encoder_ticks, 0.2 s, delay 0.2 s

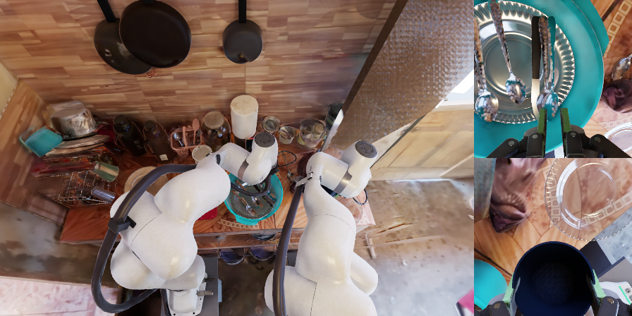R joints -44 -48 28 -165 26 119 10, 291 -360 221, 2 3 -100, -70 -71 -4, 73. L joints -6 -2 -40 -134 -6 136 -76, 357 -99 200, 1 -9 -100, 60 -79 7, 20. Camera -91 28 1210, 49 0 -87, -5 -100 -2
1551,1503,2363,171,2343,3398,2161,73,1981,2023,1597,527,1977,3592,1181,20

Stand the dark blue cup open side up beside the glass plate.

1515,1612,2327,162,2309,3560,1987,34,1973,2086,1580,587,2080,3534,1103,20
